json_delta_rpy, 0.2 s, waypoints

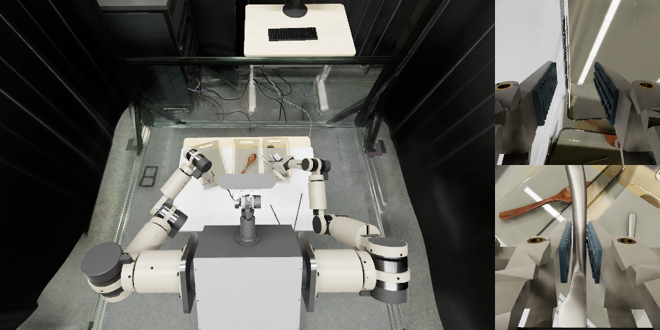R 572 -116 123, 46 43 -77, 66 -75 -3, 12. L 495 184 101, 9 -19 -98, 96 29 4, 31. Camera -92 -6 1303, 48 1 -87, 0 -100 -1

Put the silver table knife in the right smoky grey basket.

{"right": {"position": {"x": 57.4, "y": -26.1, "z": 5.5}, "rotation": {"roll": 3.6, "pitch": 0.1, "yaw": -18.0}, "grip": 0.00}, "left": {"position": {"x": 0.1, "y": 0.1, "z": 0.1}, "grip": 0.43}}
